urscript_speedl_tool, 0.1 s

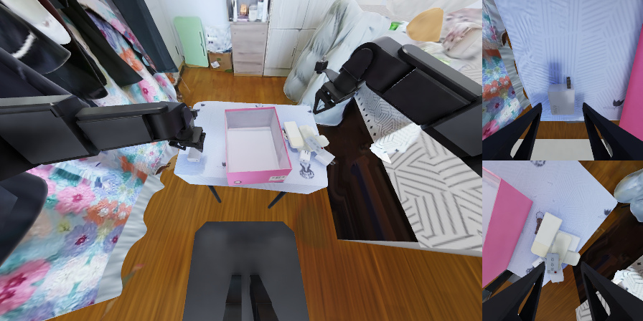R 282 319 391, -10 98 16, 84 0 54, 56. L -182 425 292, -1 100 1, 99 1 -12, 64. Base. Camera 472, 0 87 49, 100 0 0

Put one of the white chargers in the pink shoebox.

speedl(in_tool([0.000, 0.000, 0.000, 0.00, 0.00, 0.00]), a=5) # right
rq_move(112) # right
speedl(in_tool([0.008, -0.001, 0.013, 0.00, 0.04, 0.00]), a=5) # left
rq_move(88) # left
set_base([0.000, 0.000, 0.00])
